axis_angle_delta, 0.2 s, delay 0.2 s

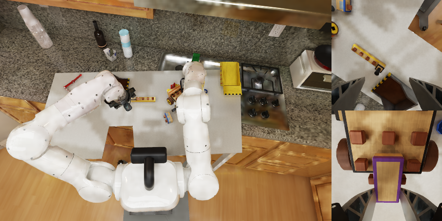R 425 -258 94, -19 -14 -97, 62 -79 0, 31. L 418 138 225, 33 -5 -94, -52 83 -22, 66. Camera -117 -39 1085, 48 -3 -88, -3 -100 2

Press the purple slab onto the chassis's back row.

right position: 0.0 0.1 -0.2; rotation: 0.30 -0.41 -0.86 0.4; gripper: 5.1
left position: 0.0 0.0 0.0; rotation: -0.78 0.60 -0.14 0.1; gripper: 6.7
